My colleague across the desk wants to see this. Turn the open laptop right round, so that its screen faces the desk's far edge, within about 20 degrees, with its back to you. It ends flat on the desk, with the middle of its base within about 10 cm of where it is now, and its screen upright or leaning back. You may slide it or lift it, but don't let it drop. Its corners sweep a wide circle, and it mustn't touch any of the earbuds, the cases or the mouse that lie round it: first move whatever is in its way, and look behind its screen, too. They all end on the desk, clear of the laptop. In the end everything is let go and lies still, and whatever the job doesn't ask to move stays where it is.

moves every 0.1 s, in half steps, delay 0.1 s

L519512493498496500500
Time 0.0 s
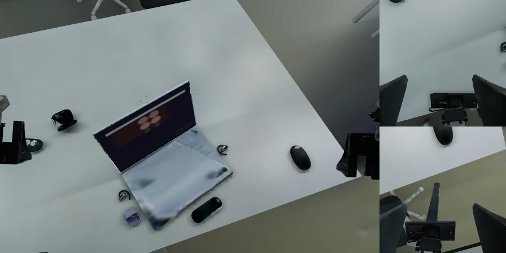C562 R612647298502587549600500496087 L389650306498589546600503498087

L538526488496492499500
L558536481496486499500
L563532476498478500500
L559528473500474498500
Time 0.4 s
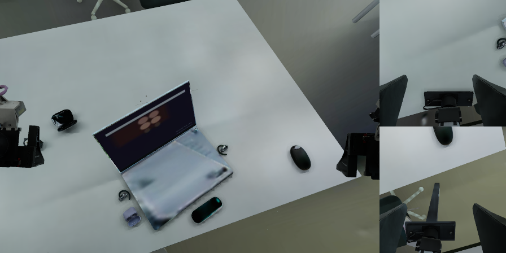C562 R612647298502587549600500496087 L395655305499591542600502497087

L557532477500472498492
L559536477500470498492
L560538478500470498495
L539522484502474498500
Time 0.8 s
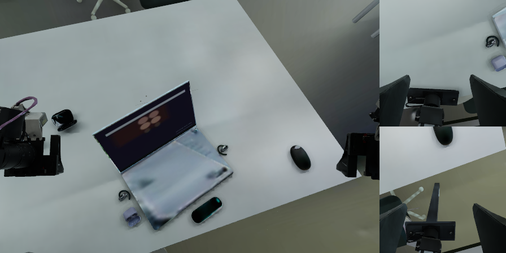C562 R612647298502587549600500496087 L407662300496592538600502504080

L537524484504474499492
L543530483506474499492
L557540477504474499495
L537526484504476499500
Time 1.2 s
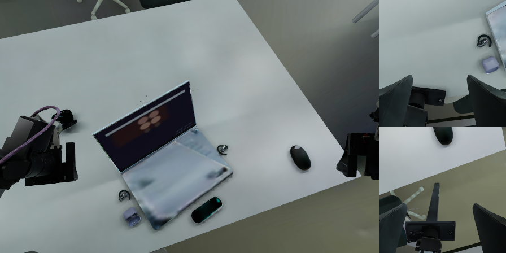C562 R612647298502587549600500496087 L415669297493593536599502513072

L537526486504476499493
L543530485506476499493
L556542479504476499500
L539530486504478499500
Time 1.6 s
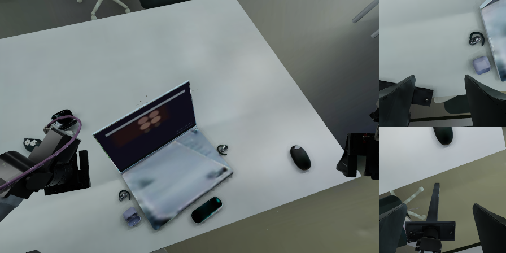C562 R612647298502587549600500496087 L425677292490594533598503520066

L536532488504476499493
L545540487504476501493
L556552479502474500500
L539540486502478500500
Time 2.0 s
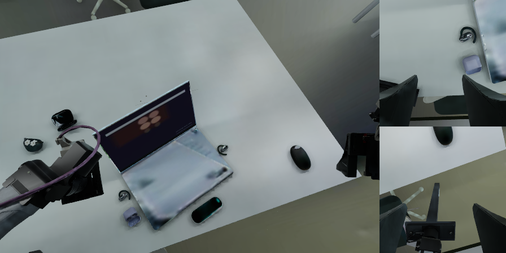C562 R612647298502587549600500496087 L433683288488594533596502527059

L538538488504474501500
L545542487504474501500
L556554479504472501500
L539542486504476501500
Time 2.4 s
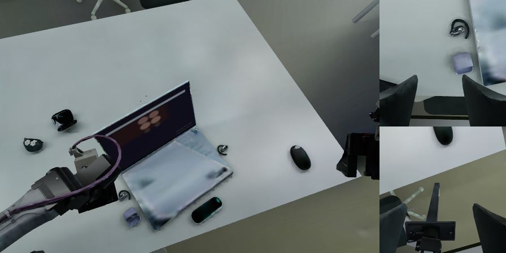C562 R612647298502587549600500496087 L441690284485594531594503535059

L534540489504476499500
L534540493506476499500
L535544487504478501500
L528540488504480501500
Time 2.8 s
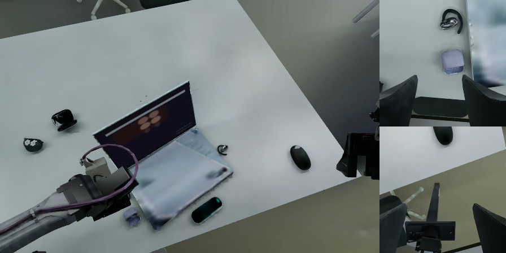C562 R612647298502587549600500496087 L448697281483594529590503543059

L521528495506484499500
L512526500506486501500
L508524501506490501500
L506524501504492503500
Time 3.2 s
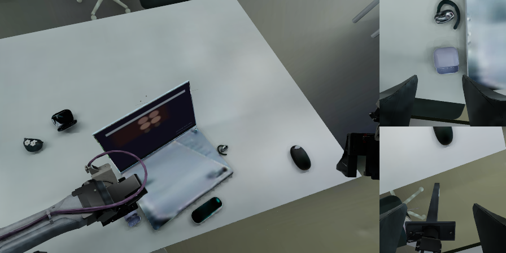C562 R612647298502587549600500496087 L451701279482594529587502549059

L504522501504494503500
L504522501504494503500
L504522501504496503500
L504522501504496503500
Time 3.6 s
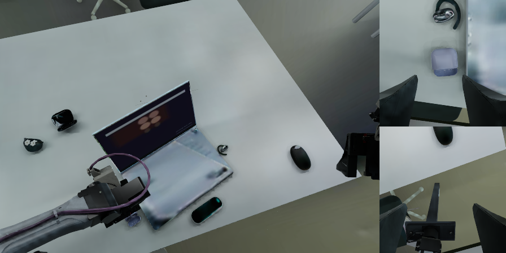C562 R612647298502587549600500496087 L452705279481594529586502551059

L502516502
L499510504
L499506504
L499504504
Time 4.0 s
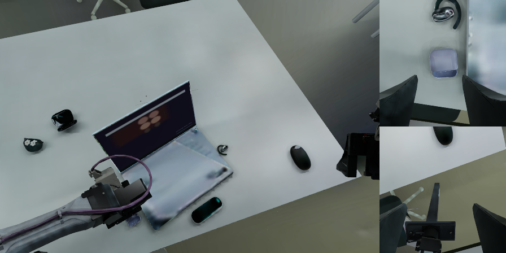C562 R612647298502587549600500496087 L453706279481594528585502552059

L499504504
L499504504
L499504504
L498504502
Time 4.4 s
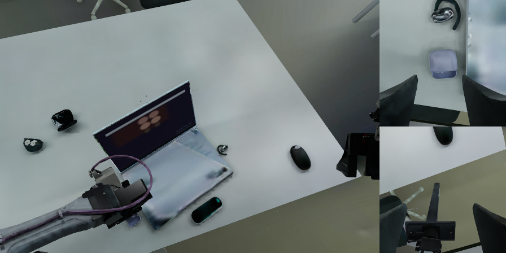C562 R612647298502587549600500496087 L453706279480594529585502553059

hold
hold
hold
hold
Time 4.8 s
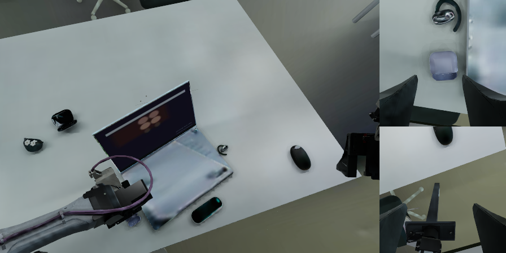C562 R612647298502587549600500496087 L453707279479593530585502553059

L504512499
L507522497
L503532496
L499534496
L498534498
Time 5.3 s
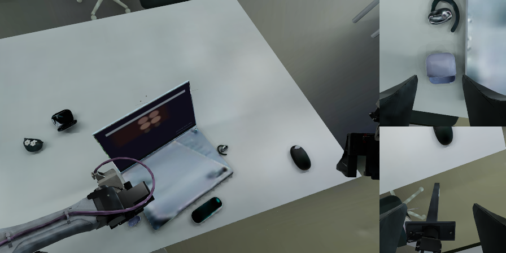C562 R612647298502587549600500496087 L454711279480593530585501553059

L498534498
L498534498
L496534497
L496522497
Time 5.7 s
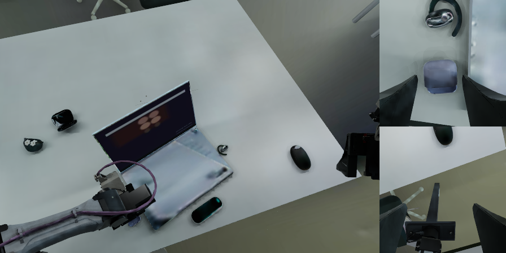C562 R612647298502587549600500496087 L454717279480593530585501553059

L496510497
hold
hold
L500500500500502498494
L500500500500502498494
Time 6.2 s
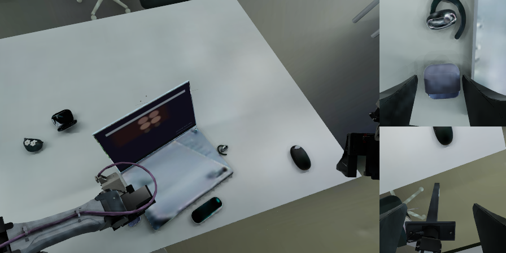C562 R612647298502587549600500496087 L453719279480593530585502553058

L498498498498502500487
L500496500500502500487
L502496500500500500487
L502496500500500498487
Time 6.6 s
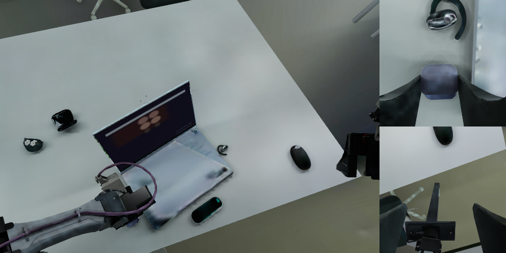C562 R612647298502587549600500496087 L453719279480593530585502553046

L504496501500500498494
L502496500500500498494
L502474500500500498494
L502450500500500498504
